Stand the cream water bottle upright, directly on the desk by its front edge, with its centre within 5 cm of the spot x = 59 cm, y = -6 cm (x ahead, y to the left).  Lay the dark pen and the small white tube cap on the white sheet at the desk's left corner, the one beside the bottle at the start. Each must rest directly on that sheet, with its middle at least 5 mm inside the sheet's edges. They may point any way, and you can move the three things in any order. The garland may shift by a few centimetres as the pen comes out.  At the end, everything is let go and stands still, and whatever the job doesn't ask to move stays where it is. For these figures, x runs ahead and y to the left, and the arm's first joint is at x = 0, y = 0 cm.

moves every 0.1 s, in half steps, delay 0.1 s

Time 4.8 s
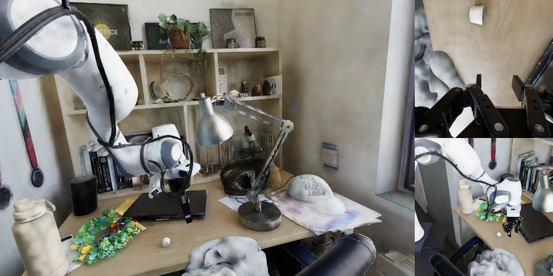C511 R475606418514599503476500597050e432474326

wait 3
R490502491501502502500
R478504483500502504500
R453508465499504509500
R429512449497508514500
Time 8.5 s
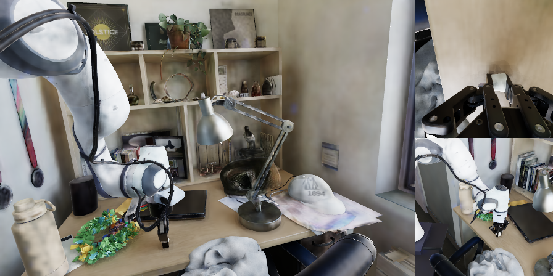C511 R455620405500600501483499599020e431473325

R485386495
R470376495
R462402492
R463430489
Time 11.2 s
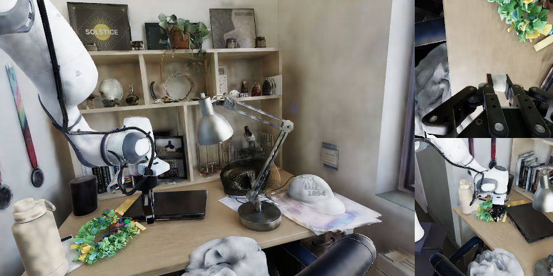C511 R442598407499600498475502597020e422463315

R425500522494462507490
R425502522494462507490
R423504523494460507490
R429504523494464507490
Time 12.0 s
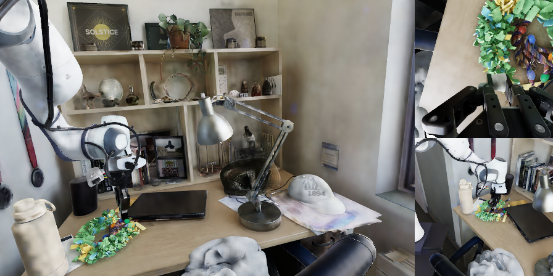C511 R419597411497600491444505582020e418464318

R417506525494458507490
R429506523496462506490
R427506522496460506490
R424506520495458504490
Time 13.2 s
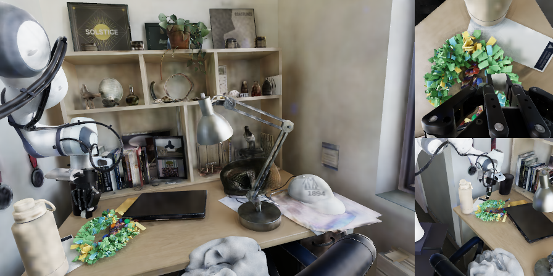C511 R382596415496598479408505539020e412471329

R431508511496458506490
R442508511496464506490
R435510511496462506490
R429510512496458506490
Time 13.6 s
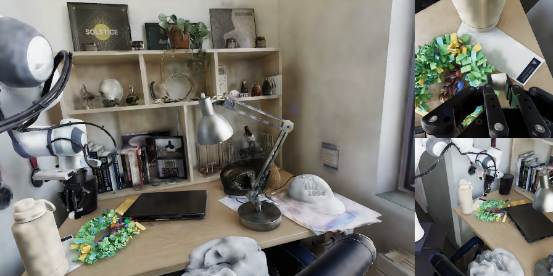C511 R373597414497597476403503525020e410473331

R440510512497462503490
R436526513498460505490
R436540513496458506490
R450566514498468505490
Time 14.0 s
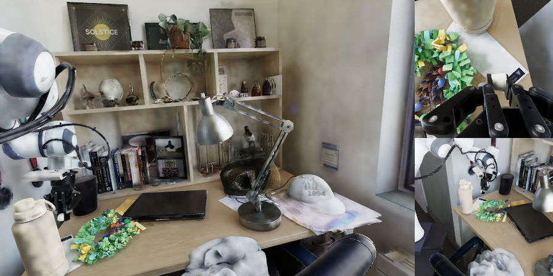C511 R362598414500596473400502505020e407477336

R465582514497480503490
R479584517499488503490
R489574522503492503490
R494564526506494504490
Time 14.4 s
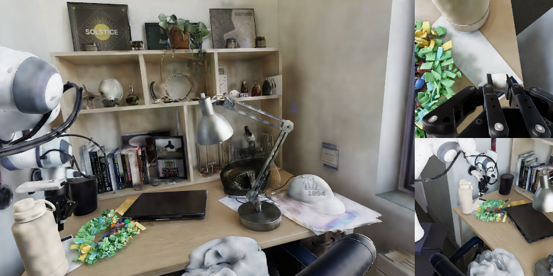C511 R356608412502595470400501496020e406483341

R495552526508496503490
R497544525507496501490
R497538523507496501490
R495534524507496501490
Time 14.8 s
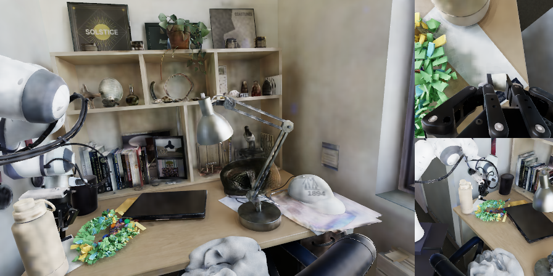C511 R356615412502595469400500495020e406487345

R495530524509496501490
R497530523509496501490
R497530523509498501490
R496526521508498503490
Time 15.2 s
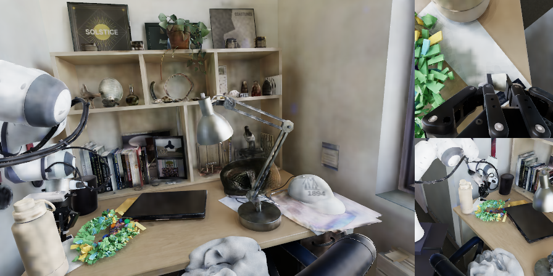C511 R356618413502595469400500495020e405489346

R496520521508498503490
R498516520507498501490
R498512520509498501490
R498512520509498501490
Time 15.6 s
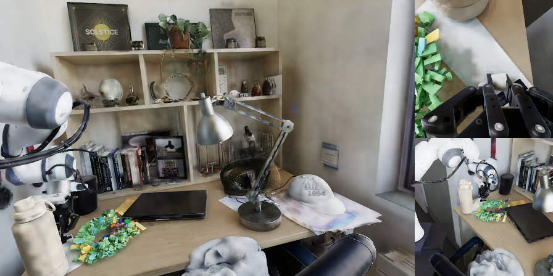C511 R356620413502595469400500495020e405490347

R498510516507498501490
R498508510
R500504504502500499524
R499502503500500500524
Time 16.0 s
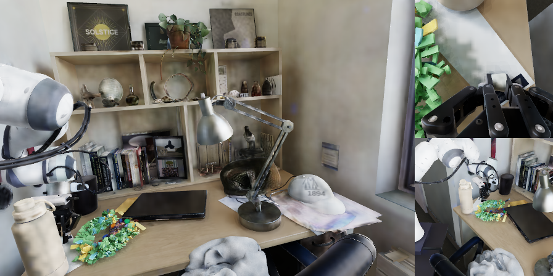C511 R355621415501596472400500494020e405491347

R501500502500500500524
R500498500500500500515
R500498500500500500505
hold
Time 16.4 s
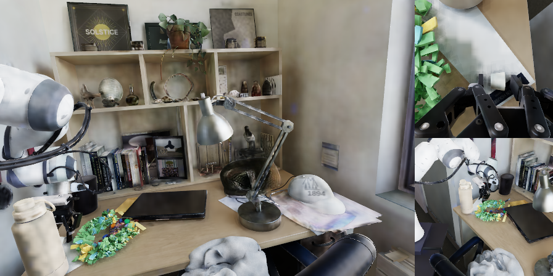C511 R355621415501596472400500493044e405491347

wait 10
R499488498
R499476498
R499446498
R500420496
R501384491
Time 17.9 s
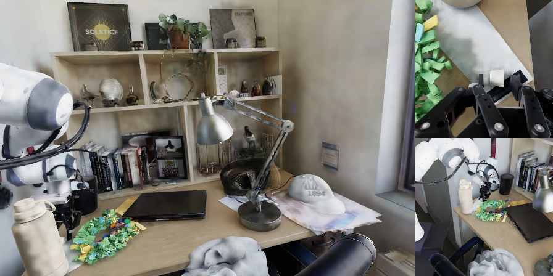C511 R355619417502596474400500493044e405490346

R503358486
R505342481496504502540
R506338478496504502540
R509340470499510503540
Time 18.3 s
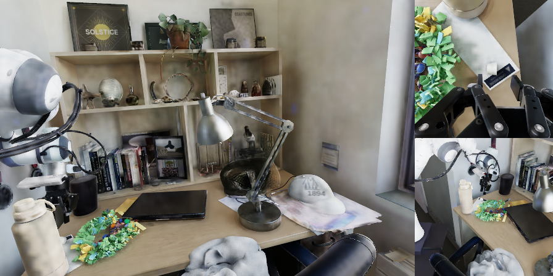C511 R355600418503597475400502494051e405482340

R510344466503516503531
R512346461507520501522
R516350455509524501512
R524360432511528500500
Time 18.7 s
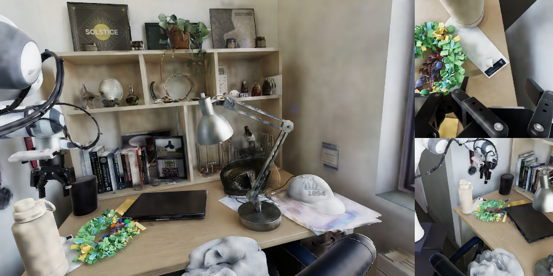C511 R355577418501598480400501502086e404471329

R532368415513532499500
R542400396512530497500
R549430387512528497500
R550454384511526495500
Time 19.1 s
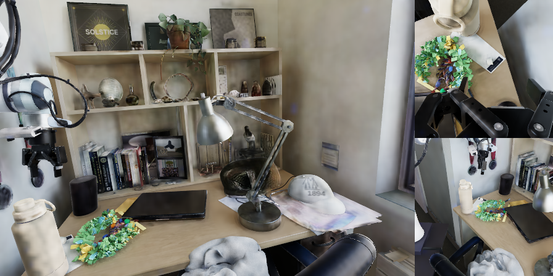C511 R357557411499599487401501515088e402461312

R552480385512524497500
R553494387512524497500
R555502391513522499500
R546506418511516500500
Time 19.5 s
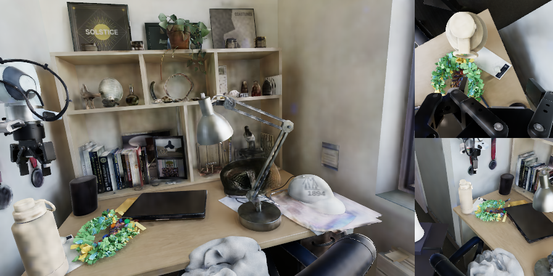C511 R362552397499600491403502526088e398455292

R544508428511514500500
R537510437509510501500
R533512443509508501500
R527510450508506503500
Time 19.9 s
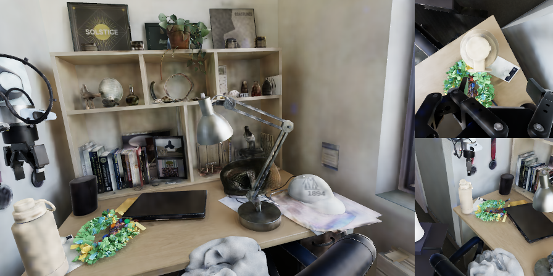C511 R367552388501600495406502533088e394454278

R523508456508504503500
R519508462506502504500
R512508471504502505500
R511508474
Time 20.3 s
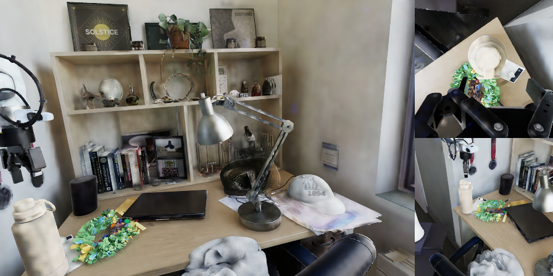C511 R370552383502600498407502536088e392454270

R509508475504500505500
R509508475
R509508475504502505500
R508508477
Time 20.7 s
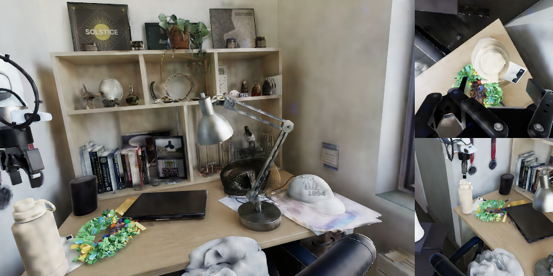C511 R371553380502600499407502538088e391455266

R506508482
R504508488
R501508491
R501508493
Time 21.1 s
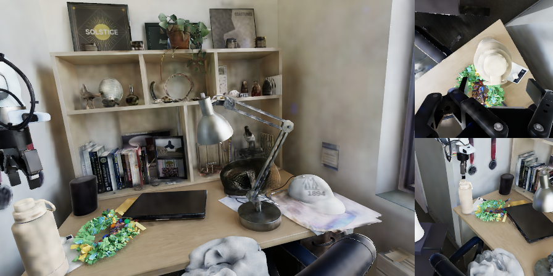C511 R372553378502600500408502539088e390455264

R501506493
R502502495
hold
hold
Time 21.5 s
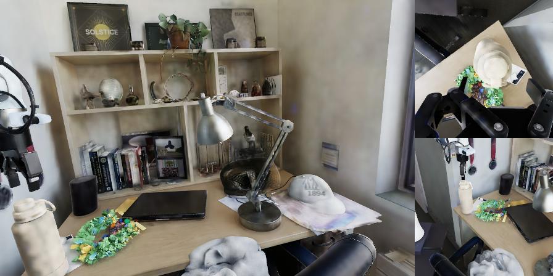C511 R372554378500600500408500538088e390456263

hold
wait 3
R499512503
R497524503
R494552502
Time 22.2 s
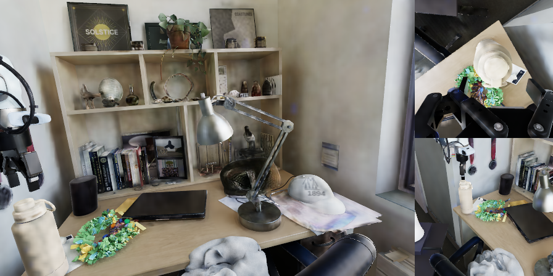C511 R372553377500600501408499538088e390456262

R491578504
R488570503
R490570502
R491566504
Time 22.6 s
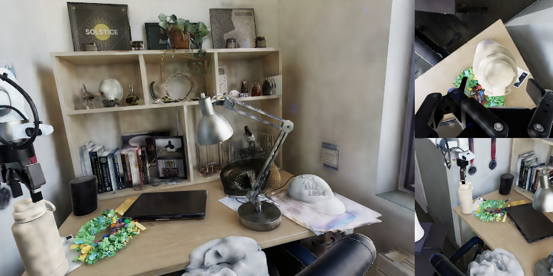C511 R372562377499600501407499538088e390455265

R491554504
R493542503
R493526503
R495514504
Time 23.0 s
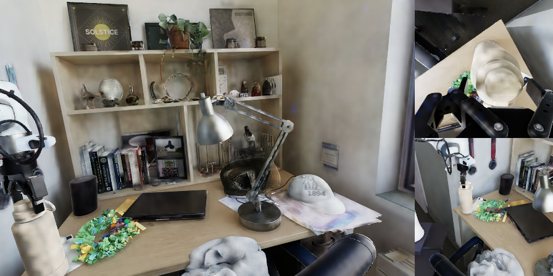C511 R372569377499600501407498537088e391455269

R495510504
R495508504
R495508504498502496460
R497508503498502496460
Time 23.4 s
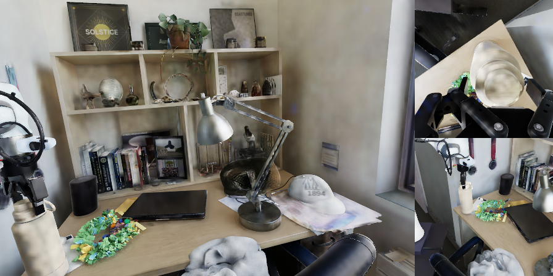C511 R371570377498600501407498537088e391454270

R497506503498504496460
R500506504499504498460
R502504506499502498460
R502504506499500498460
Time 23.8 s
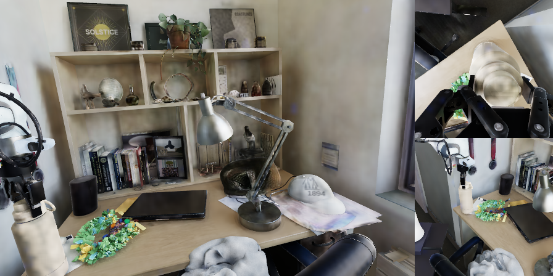C511 R371571377499600501407499538069e391454270

R502504506499500498460
R502504504
R502504504
R502504504
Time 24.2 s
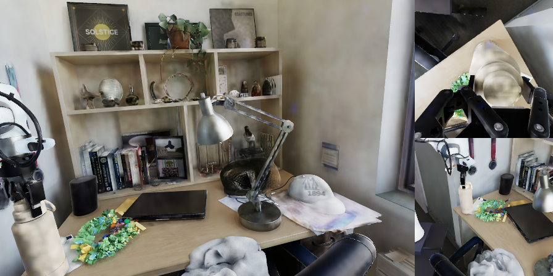C511 R371571377499600501407499538069e391454270

R502504504
R502492504
R502478504
R502440504
R502400504
R511366506
R521342509
R528360506
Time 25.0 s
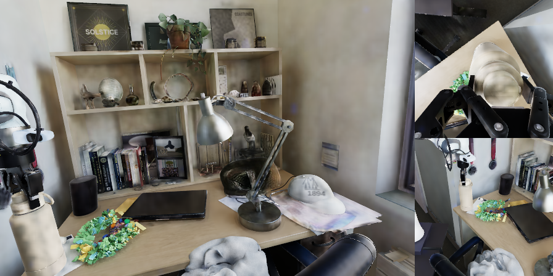C511 R370565378499600499408499538069e391455268

R529388503
R523426499
R517450495
R512462493
